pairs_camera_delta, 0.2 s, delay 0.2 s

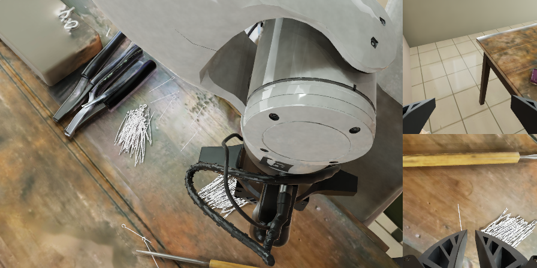R 74 67 523, 0 44 90, -98 -18 9, 9. L 331 312 121, -77 51 39, -34 -84 43, 90. Camera 538, 0 -45 -89

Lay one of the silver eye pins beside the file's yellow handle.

R: position x=+9 y=+16 z=+1 rotation rx=-0.9 ry=-3.0 rz=-5.0 grip=-1
